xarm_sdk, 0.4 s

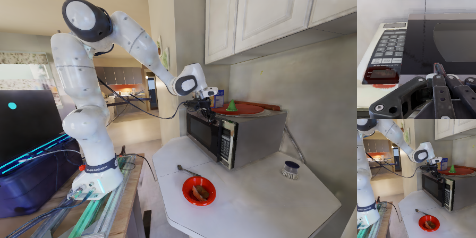R 583 109 274, 35 7 -93, -23 97 -1, 0. Camera 298 -511 493, 13 95 -28, 99 -15 -4
arm.set_servo_cartesian([582.7, 109.0, 274.2, -179.5, 21.0, -166.5])
arm.set_gripper_position(0)

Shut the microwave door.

arm.set_servo_cartesian([608.0, 111.9, 275.4, -180.0, 21.7, -165.9])
